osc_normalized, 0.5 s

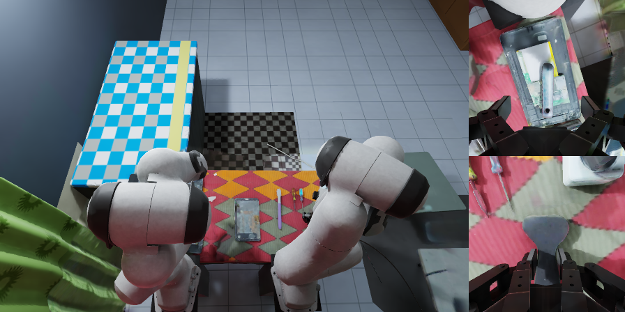R 178 -332 38, -1 -2 -100, -24 -97 2, 25. L 179 185 96, 0 0 -100, 37 93 0, 85. Camera -118 20 1156, 49 -2 -87, -1 -100 1

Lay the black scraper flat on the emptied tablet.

[0.069, 0.447, 0.068, -0.002, -0.005, 0.129, 0.73, 0.000, 0.000, 0.000, 0.000, 0.000, 0.000, -1.00]
